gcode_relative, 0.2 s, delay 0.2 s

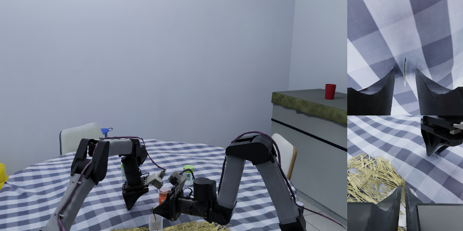R 261 31 70, 55 83 -3, 83 -55 -1, 6. L 414 115 15, -4 -19 -98, -99 13 1, 30. Camera -832 165 676, 96 -17 -23, -18 -98 0

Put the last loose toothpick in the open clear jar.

T1 G91 G1 X0.0 Y0.0 Z0.0 A0.0 B0.0 C0.0 S0.0
T2 G91 G1 X0.2 Y-1.2 Z-2.0 A0.1 B0.2 C-0.1 S30.5
